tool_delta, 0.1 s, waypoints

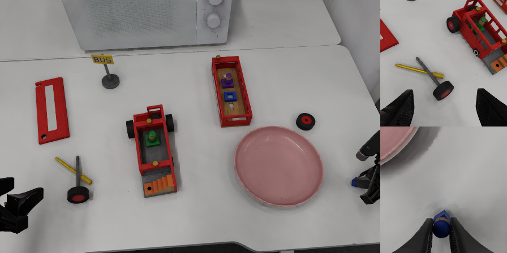R 391 654 272, -19 95 24, 77 0 64, 16. L -293 515 196, 36 67 65, 92 -15 -36, 59. Camera 693, 0 85 53, 100 0 0

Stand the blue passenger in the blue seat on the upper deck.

R523507455500500499494 L500499500500499500501
